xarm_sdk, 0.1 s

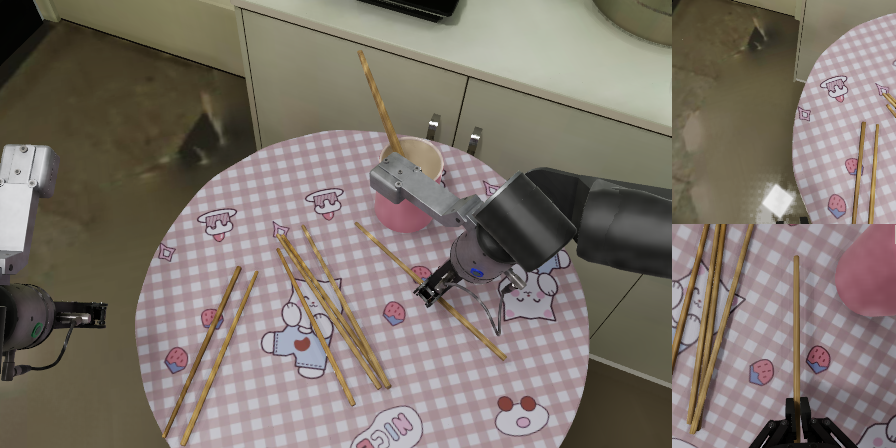R 468 -130 52, 23 14 -96, 49 -87 0, 5. L 490 271 131, 40 -12 -91, -27 -96 0, 14. Camera 122 73 823, 51 -12 -85, -23 -97 0
right.set_servo_cartesian([468.2, -130.3, 52.3, -179.8, -15.7, 29.3])
right.set_gripper_position(54)
left.set_servo_cartesian([490.3, 270.6, 131.4, 179.7, -24.9, -15.3])
left.set_gripper_position(172)

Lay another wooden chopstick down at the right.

right.set_servo_cartesian([463.4, -135.0, 56.7, -179.7, -15.7, 28.0])
right.set_gripper_position(0)
left.set_servo_cartesian([490.1, 270.7, 131.2, 179.7, -24.9, -15.3])
left.set_gripper_position(178)
